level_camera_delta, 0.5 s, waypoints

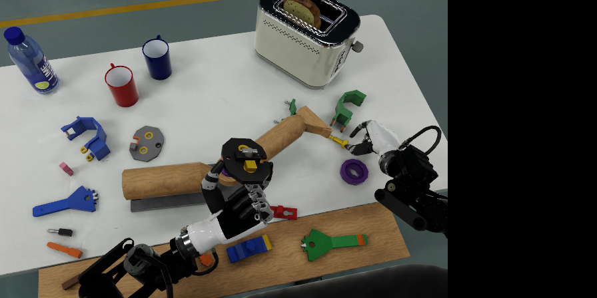R 317 841 463, -71 55 44, 51 -3 86, 27, tips -58 125 175, -65 175 194, -64 126 142, -82 132 131, -102 138 120. L 34 584 273, 7 -67 74, 97 23 12, 80, tips 18 105 182, 17 215 187, 28 136 142, 50 141 136, 71 145 129. Camera 867, 0 89 46, 100 0 0

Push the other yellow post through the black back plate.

R494517503500500500505t500500500i500499500 L500500500500500500457t500500500i500500500m500500500r500500500
